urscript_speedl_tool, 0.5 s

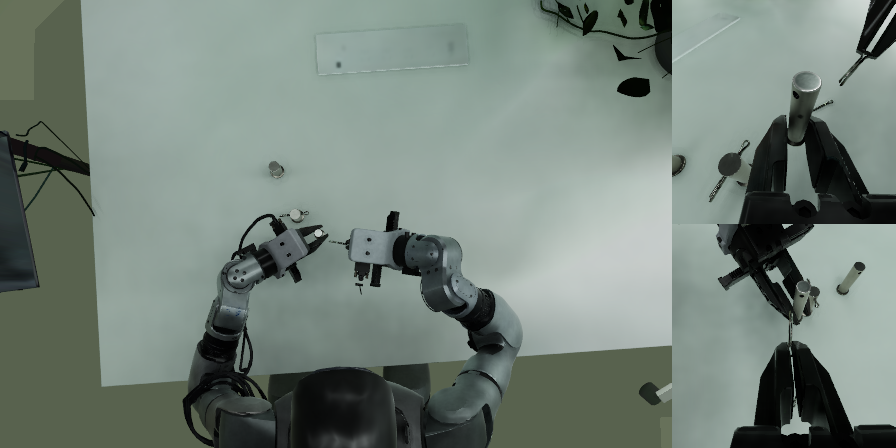R 27 973 17, -72 69 10, 14 0 99, 2. L -28 1019 37, 79 43 44, 49 -1 -87, 13. Camera 1113, 0 100 5, 100 0 0

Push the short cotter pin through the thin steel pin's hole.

speedl(in_tool([0.000, 0.000, 0.001, 0.00, 0.00, 0.00]), a=5) # right
rq_move(255) # right
speedl(in_tool([0.000, 0.000, 0.000, 0.00, 0.00, 0.00]), a=5) # left
rq_move(255) # left
